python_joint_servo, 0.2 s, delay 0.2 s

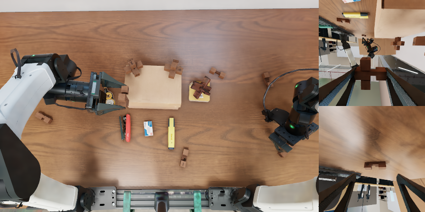R joints -27 107 62 -62 26 -58, 181 -433 54, -43 -26 -86, 54 -84 -1, 88. L joints 2 111 75 -82 74 -64, 302 113 197, -5 -96 -26, 100 -5 -1, 61. Camera 145 4 705, 25 1 -97, 0 -100 -1
right.servo_j([-0.478, 1.868, 1.076, -1.075, 0.459, -1.009])
right.gripper.move(0.088)
left.servo_j([0.041, 1.929, 1.318, -1.424, 1.290, -1.112])
left.gripper.move(0.061)

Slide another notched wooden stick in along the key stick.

right.servo_j([-0.539, 1.822, 0.924, -0.903, 0.502, -1.169])
left.gripper.move(0.020)
